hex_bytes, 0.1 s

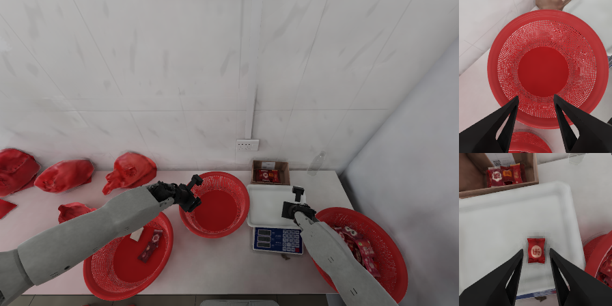R 282 782 333, 12 87 49, 97 0 -23, 46. L -156 722 359, 35 87 35, 71 0 -71, 61. Base. Camera 912, 0 75 66, 100 0 0

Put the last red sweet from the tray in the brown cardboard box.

7F97E98008177FE7FC7B3800800800800800800533800800800
